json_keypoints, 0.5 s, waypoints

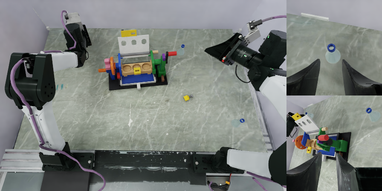R 404 -256 230, 78 56 -28, 23 -67 -71, 25. L 597 327 91, 92 27 -29, 27 -96 -4, 37. Camera 1 -1 720, 39 1 -92, 1 -100 0
{"right": {"points": [310.5, -323.8, 262.8, 399.0, -241.6, 245.4, 409.1, -271.3, 213.8]}, "left": {"points": [486.6, 294.7, 125.7, 604.5, 299.8, 89.6, 588.8, 354.9, 91.7]}}

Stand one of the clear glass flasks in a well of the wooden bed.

{"right": {"points": [250.9, -364.2, 239.0, 330.8, -272.0, 238.0, 358.2, -306.5, 233.3]}, "left": {"points": [493.3, 295.3, 128.7, 611.7, 302.0, 95.0, 595.8, 355.8, 96.7]}}
